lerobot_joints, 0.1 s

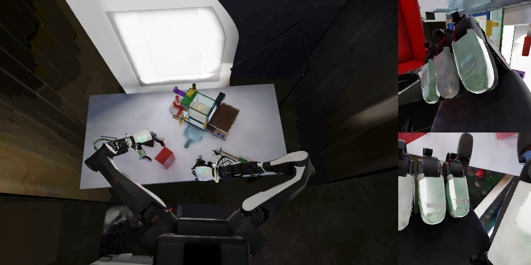R joints -49 -64 33 -57 16 -94, 241 -6 43, 6 2 -100, 30 -96 0, 58, tips 43 117 76, 48 34 83, 24 79 11, 36 79 -5, 51 78 -21. L joints 83 -55 84 26 -83 -2, 305 253 86, -54 -72 -44, 80 -60 0, 90, tips 15 -133 69, 17 -16 74, 16 -78 7, 32 -76 -5, 50 -74 -17. Camera 6 18 1191, 35 0 -94, 1 -100 1
{"right_j1.pos": -48.7, "right_j2.pos": -63.8, "right_j3.pos": 33.1, "right_j4.pos": -56.5, "right_j5.pos": 16.0, "right_j6.pos": -93.9, "right_grip.pos": 60, "right_thumb_x.pos": 42.9, "right_thumb_y.pos": 116.8, "right_thumb_z.pos": 76.2, "right_index_x.pos": 48.4, "right_index_y.pos": 34.0, "right_index_z.pos": 82.7, "right_middle_x.pos": 24.3, "right_middle_y.pos": 79.0, "right_middle_z.pos": 10.8, "right_ring_x.pos": 36.1, "right_ring_y.pos": 79.0, "right_ring_z.pos": -5.5, "right_little_x.pos": 50.8, "right_little_y.pos": 77.7, "right_little_z.pos": -20.7, "left_j1.pos": 83.2, "left_j2.pos": -54.8, "left_j3.pos": 84.1, "left_j4.pos": 25.8, "left_j5.pos": -82.5, "left_j6.pos": -2.3, "left_grip.pos": 93, "left_thumb_x.pos": 15.5, "left_thumb_y.pos": -133.2, "left_thumb_z.pos": 69.2, "left_index_x.pos": 17.4, "left_index_y.pos": -16.4, "left_index_z.pos": 74.1, "left_middle_x.pos": 15.9, "left_middle_y.pos": -77.5, "left_middle_z.pos": 7.0, "left_ring_x.pos": 32.4, "left_ring_y.pos": -76.5, "left_ring_z.pos": -5.2, "left_little_x.pos": 49.6, "left_little_y.pos": -74.3, "left_little_z.pos": -17.3}

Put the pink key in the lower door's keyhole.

{"right_j1.pos": -48.7, "right_j2.pos": -63.9, "right_j3.pos": 33.1, "right_j4.pos": -56.6, "right_j5.pos": 16.0, "right_j6.pos": -93.9, "right_grip.pos": 48, "right_thumb_x.pos": 43.1, "right_thumb_y.pos": 115.6, "right_thumb_z.pos": 76.0, "right_index_x.pos": 48.5, "right_index_y.pos": 35.2, "right_index_z.pos": 82.4, "right_middle_x.pos": 24.3, "right_middle_y.pos": 79.0, "right_middle_z.pos": 10.8, "right_ring_x.pos": 36.1, "right_ring_y.pos": 79.0, "right_ring_z.pos": -5.4, "right_little_x.pos": 50.8, "right_little_y.pos": 77.7, "right_little_z.pos": -20.7, "left_j1.pos": 82.8, "left_j2.pos": -55.0, "left_j3.pos": 84.0, "left_j4.pos": 25.9, "left_j5.pos": -82.2, "left_j6.pos": -2.3, "left_grip.pos": 99, "left_thumb_x.pos": 15.6, "left_thumb_y.pos": -132.8, "left_thumb_z.pos": 69.3, "left_index_x.pos": 17.5, "left_index_y.pos": -16.8, "left_index_z.pos": 74.1, "left_middle_x.pos": 15.9, "left_middle_y.pos": -77.5, "left_middle_z.pos": 7.1, "left_ring_x.pos": 32.4, "left_ring_y.pos": -76.5, "left_ring_z.pos": -5.2, "left_little_x.pos": 49.6, "left_little_y.pos": -74.3, "left_little_z.pos": -17.4}
